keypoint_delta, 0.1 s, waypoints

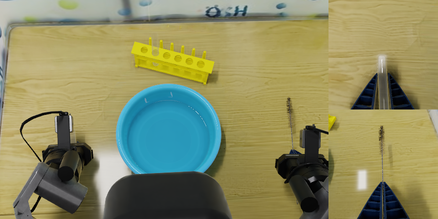R 329 1214 287, 0 80 60, 100 0 0, 2. L -246 1280 326, -6 82 57, 100 1 9, 19. Camera 1295, 0 95 32, 100 0 0

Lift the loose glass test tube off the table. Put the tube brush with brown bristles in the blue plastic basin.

R501500500503500500494500500 L501501500519499503485499501
